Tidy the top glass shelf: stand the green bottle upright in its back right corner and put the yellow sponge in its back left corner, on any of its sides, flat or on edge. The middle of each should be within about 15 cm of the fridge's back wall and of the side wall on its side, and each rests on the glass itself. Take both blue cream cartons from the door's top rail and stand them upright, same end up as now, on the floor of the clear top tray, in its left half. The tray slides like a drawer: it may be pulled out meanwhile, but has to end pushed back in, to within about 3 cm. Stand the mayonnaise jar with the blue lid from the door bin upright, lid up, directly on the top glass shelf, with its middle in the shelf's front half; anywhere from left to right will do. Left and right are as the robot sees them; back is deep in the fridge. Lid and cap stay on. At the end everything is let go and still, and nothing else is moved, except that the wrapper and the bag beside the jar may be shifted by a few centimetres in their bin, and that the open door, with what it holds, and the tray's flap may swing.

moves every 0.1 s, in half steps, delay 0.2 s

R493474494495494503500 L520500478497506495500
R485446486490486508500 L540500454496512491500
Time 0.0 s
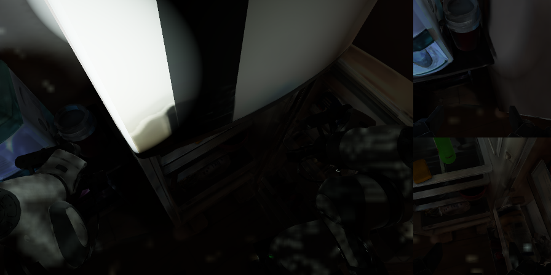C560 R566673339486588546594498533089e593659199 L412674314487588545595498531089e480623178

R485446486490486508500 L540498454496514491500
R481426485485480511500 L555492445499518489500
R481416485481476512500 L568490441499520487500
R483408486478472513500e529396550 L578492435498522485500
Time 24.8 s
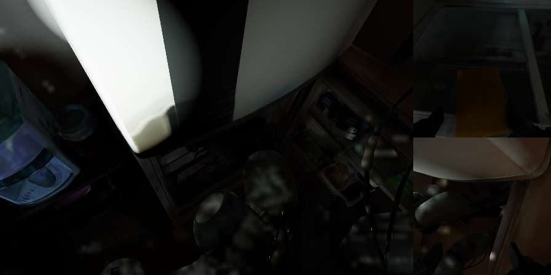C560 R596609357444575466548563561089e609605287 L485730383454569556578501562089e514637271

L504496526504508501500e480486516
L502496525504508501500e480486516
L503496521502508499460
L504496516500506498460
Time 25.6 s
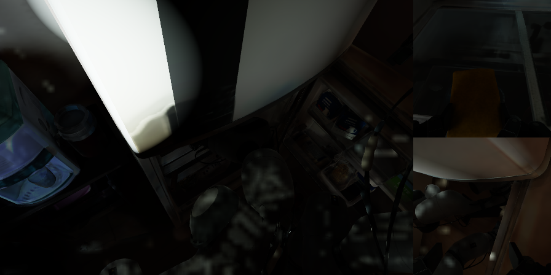C560 R596609357444575466548563561089e609605287 L485730385454568558578500562067e513637273

L499506506500506500460
L499506506500506502460
L499506506
L499506504
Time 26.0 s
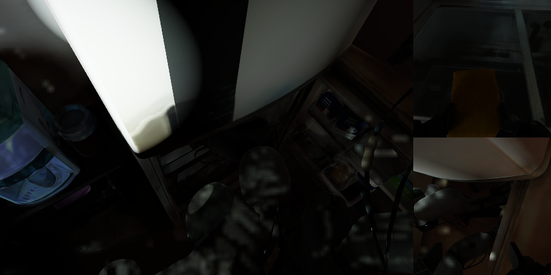C560 R596609357444575466548563561089e609605287 L485730386455569557579500562063e511635274

L499506504
L499508504
L499494504
L499480504
L499480504
L499480504
L500480502
L500480502
L500480502
L499480504
L501480504
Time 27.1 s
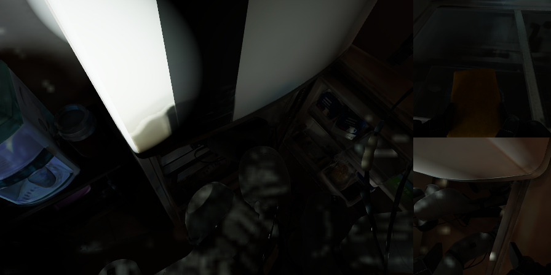C560 R596609357444575466548563561089e609605287 L485730386455569558579500562063e511635274

L499484504
L498490501
hold
hold
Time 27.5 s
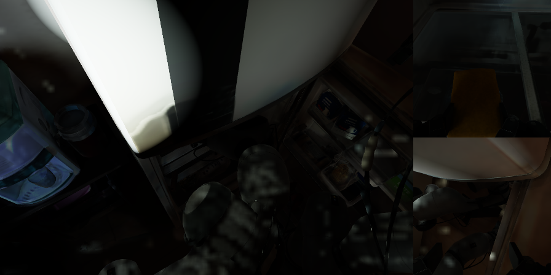C560 R596609357444575466548563561089e609605287 L485727387456569558580500560063e510634274

L504504499
L504504499
L504502501
hold
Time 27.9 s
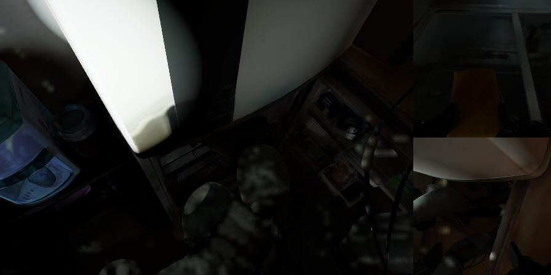C560 R596609357444575466548563561089e609605287 L485727386456569558580501559063e510633274

L499502504
L497502503
L497502503
L497504503
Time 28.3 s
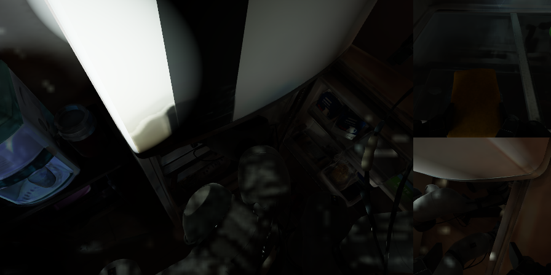C560 R596609357444575466548563561089e609605287 L485727386457569558580500559063e510633273

L499504504
L500504502
hold
hold
L503498505
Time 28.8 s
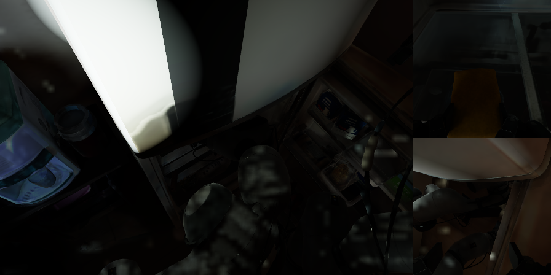C560 R596609357444575466548563561089e609605287 L485727386456569558580501560062e510633273

L503496505
L503496503
hold
hold
